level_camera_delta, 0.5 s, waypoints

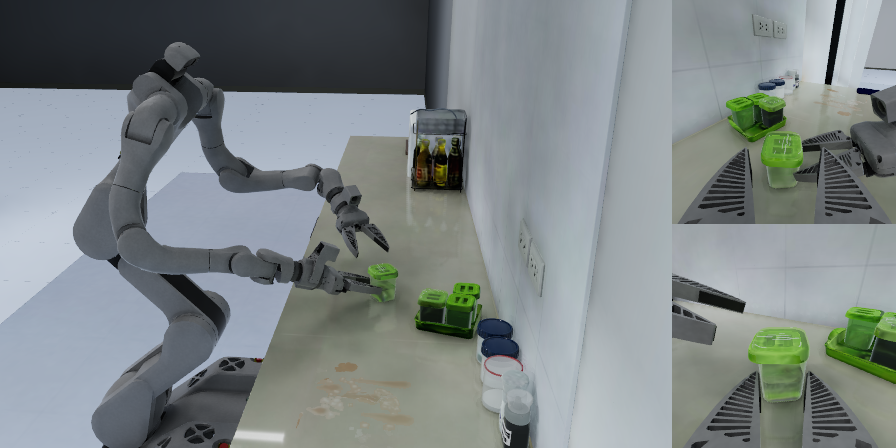R 104 827 1746, 87 35 36, 38 0 -92, 60. L 104 749 1825, 38 37 -85, -91 -1 -41, 91. Camera 873, 0 34 94, 100 0 0

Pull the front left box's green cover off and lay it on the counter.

R500500500500500499459 L528531448501501500502
